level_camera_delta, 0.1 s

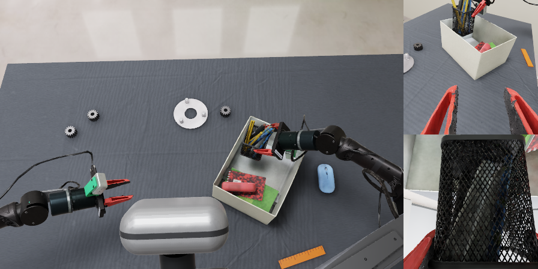R 183 993 449, -71 64 27, -35 1 -94, 75. L -217 922 264, 89 34 29, 35 -11 -93, 39. Camera 1208, 0 90 43, 100 0 0

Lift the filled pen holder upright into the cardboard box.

R501512501499501500459 L500500500500500500501
